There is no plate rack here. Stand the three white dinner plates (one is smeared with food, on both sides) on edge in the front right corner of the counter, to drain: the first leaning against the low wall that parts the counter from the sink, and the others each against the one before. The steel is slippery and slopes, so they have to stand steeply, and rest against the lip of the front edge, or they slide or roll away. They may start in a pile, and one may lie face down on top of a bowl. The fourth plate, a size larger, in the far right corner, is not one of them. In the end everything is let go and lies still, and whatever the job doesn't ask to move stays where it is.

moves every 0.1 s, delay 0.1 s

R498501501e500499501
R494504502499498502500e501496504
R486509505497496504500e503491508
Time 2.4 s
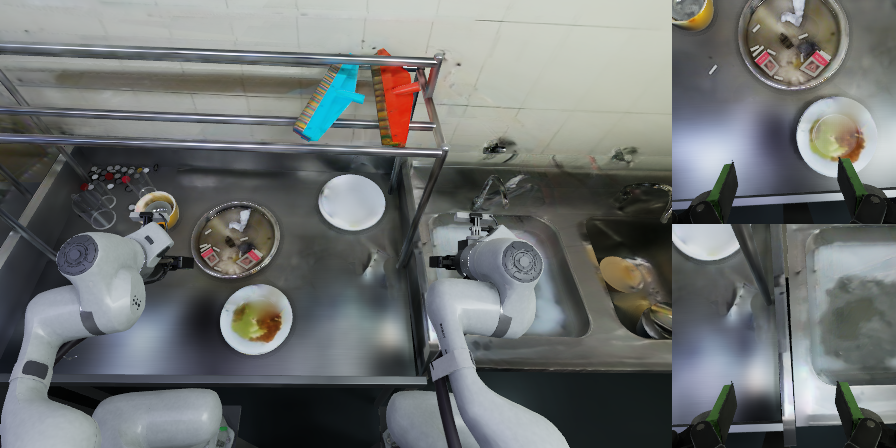C555 R578710362501588548600500498088e561665213 L399714360504589545600496500087e412666213

R475515508495493506500e504485515
R464521512493489509500e506478523
R454526514491487512500e508471531
R446530516490485514500e509467538
R440532517489484516500e510463546
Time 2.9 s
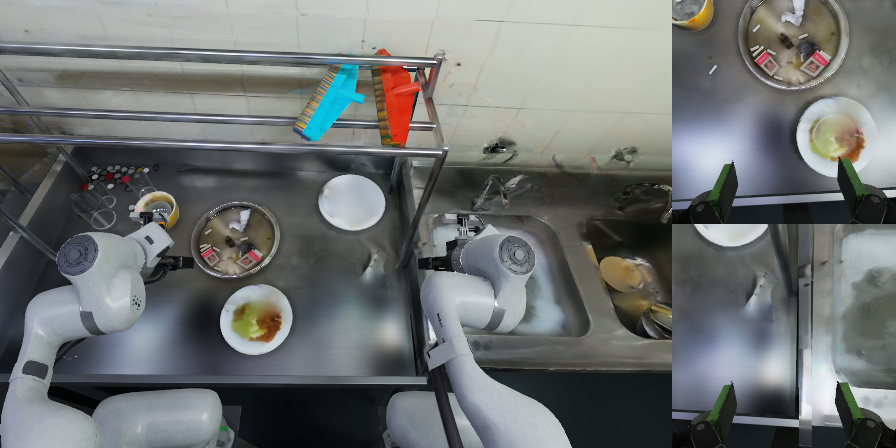C555 R567718364487590541599511508088e563660219 L399714360504589545600496500087e412666213

R434533518489483517500e510461553
R429534519489482518500e509460560
R425535519489483520500e507461567
R422537518489484521500e504462574
R421539517489485522500e501466579
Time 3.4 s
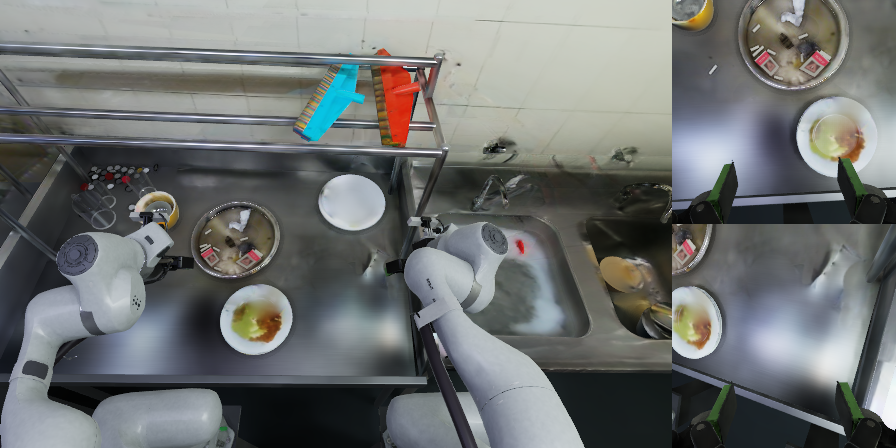C555 R541732366458588522590536524088e565649235 L399714360504589545600496500087e412666213

R420540515490487522500e499470583
R420542514490489522500e495475586
R421544512491491522500e492481588
R422546510491493521500e488487589
R426548508492496520500e485493588
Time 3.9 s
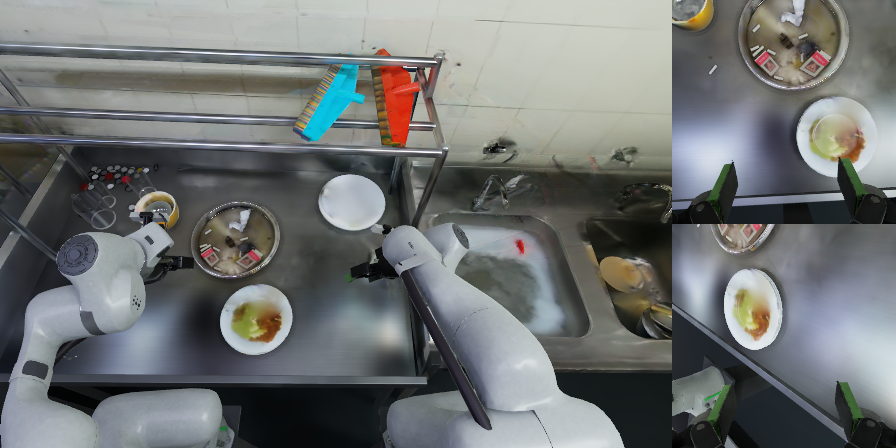C555 R512748367432573504571564529088e563641261 L399714360504589545600496500087e412666213

R429550506492498519500e481499586
R434552504493500517500e478505583
R438553502494502515500e476510579
R443554501495504513500e475515574
R449554499495505511500e475519568
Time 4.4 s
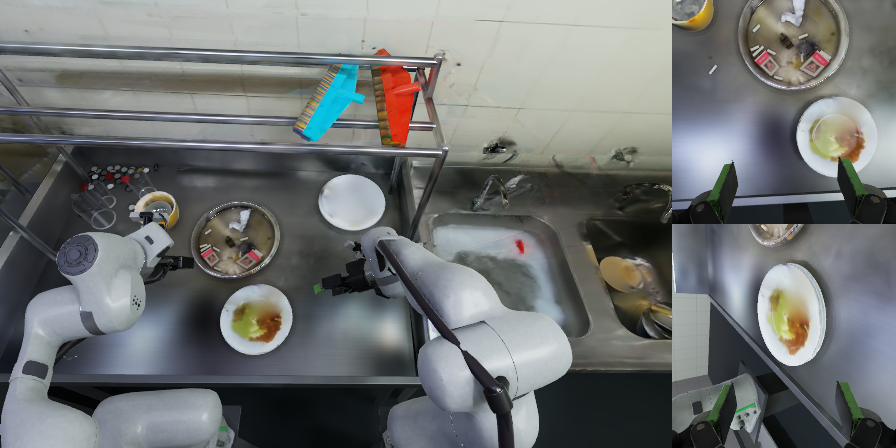C555 R489766364417556497555581522088e557642287 L399714360504589545600496500087e412666213

R455554497496506508500e474521561
R461552496496507506500e474523555
R467550496497507504500e475523548
R473546496498507502500e477523541
R477541496499507501500e479521534
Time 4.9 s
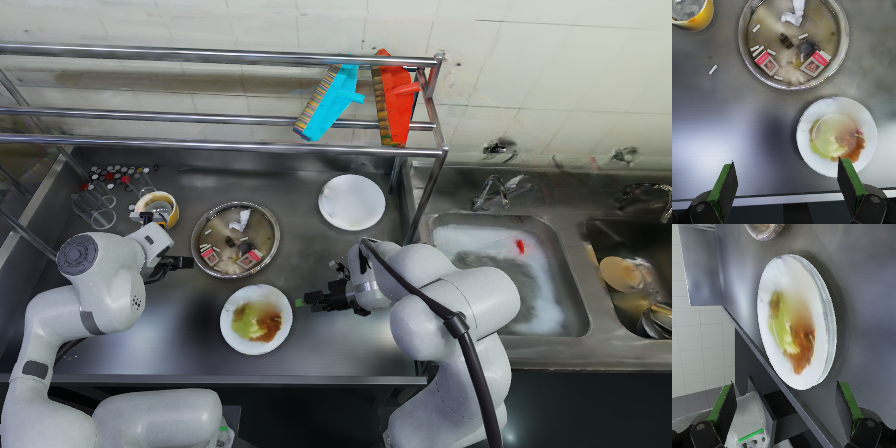C555 R475785360413548500548587512088e549648306 L399714360504589545600496500087e412666213

R481534496499506500500e482519527
R485527498500504500500e485515520
R489518501500503499500e489511513
R493510504e493506507
R495505505
